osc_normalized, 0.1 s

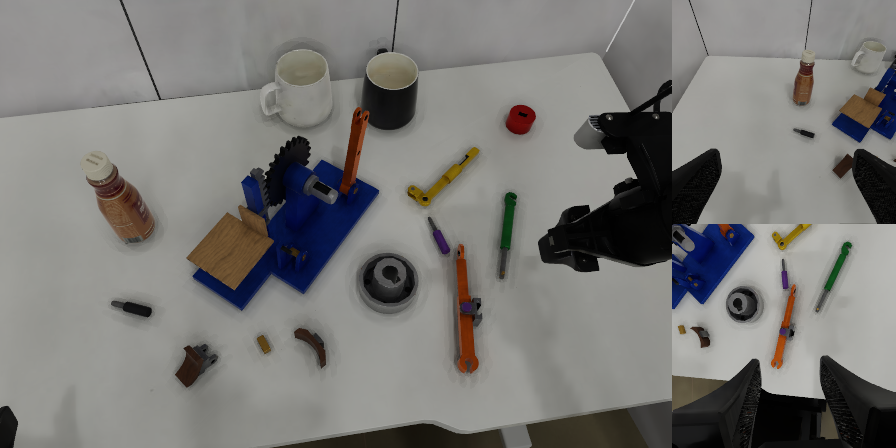R 244 -230 237, 31 23 -92, 13 -97 -20, 45. L 115 315 255, 86 2 -51, 6 -100 5, 100. Camera 24 15 687, 50 -4 -86, -8 -100 0

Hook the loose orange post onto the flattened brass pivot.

[0.048, 0.016, -0.060, 0.006, 0.066, -0.012, 0.12, 0.000, 0.000, 0.000, 0.000, 0.000, 0.000, -1.00]
